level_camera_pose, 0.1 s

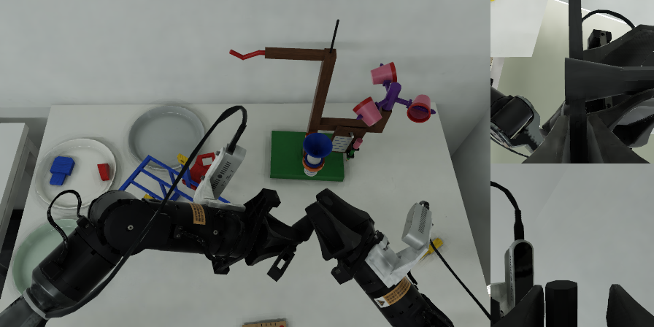R 102 539 242, -63 -39 67, 43 55 72, 35. L 56 548 200, 85 51 9, 46 -82 34, 9. Camera 912, 0 87 50, 100 0 0
R526635310437461567543555572035 L514637300585551509546418534009

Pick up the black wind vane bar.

R526634310437460566542554573034 L514637300585551509546418534000
